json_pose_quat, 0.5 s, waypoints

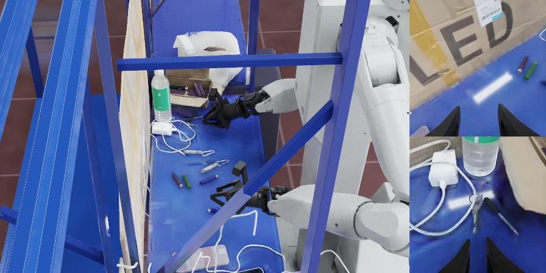R 408 -229 37, 79 -28 -54, -32 -95 1, 15. L 400 226 145, 84 -45 -31, -52 -82 -24, 37. Camera 503 1522 1564, -4 -74 -68, -100 5 0
{"right": {"position": [0.408, -0.229, 0.037], "rotation": [0.082, 0.867, -0.141, 0.471], "gripper": 0.015}, "left": {"position": [0.400, 0.226, 0.145], "rotation": [0.069, 0.753, -0.295, 0.584], "gripper": 0.037}}

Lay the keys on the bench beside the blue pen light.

{"right": {"position": [0.443, -0.236, 0.008], "rotation": [0.075, 0.884, -0.152, 0.435]}, "left": {"rotation": [0.068, 0.753, -0.294, 0.585], "gripper": 0.038}}
